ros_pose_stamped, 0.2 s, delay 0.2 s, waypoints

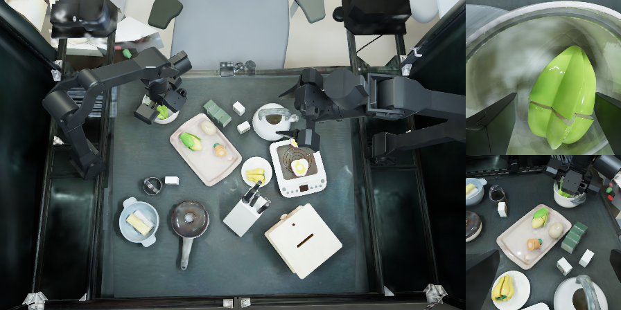R 53 -113 300, 12 78 -62, 99 -16 -1, 86. L 192 244 34, -11 20 -97, -84 50 20, 59. Camera -189 17 1000, 21 -1 -98, -5 -100 0
right_pose: {position: {x: 0.0532, y: -0.1133, z: 0.2997}, orientation: {x: -0.688, y: -0.581, z: -0.329, w: 0.286}}
right_gripper: {position: 0.0860}
left_pose: {position: {x: 0.1919, y: 0.2439, z: 0.0342}, orientation: {x: -0.487, y: 0.865, z: 0.117, w: 0.001}}
left_gripper: {position: 0.0587}

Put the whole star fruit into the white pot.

right_pose: {position: {x: 0.0535, y: -0.1134, z: 0.2998}, orientation: {x: -0.688, y: -0.580, z: -0.329, w: 0.286}}
left_pose: {position: {x: 0.1924, y: 0.2437, z: 0.0524}, orientation: {x: -0.488, y: 0.865, z: 0.113, w: 0.004}}
left_gripper: {position: 0.0589}
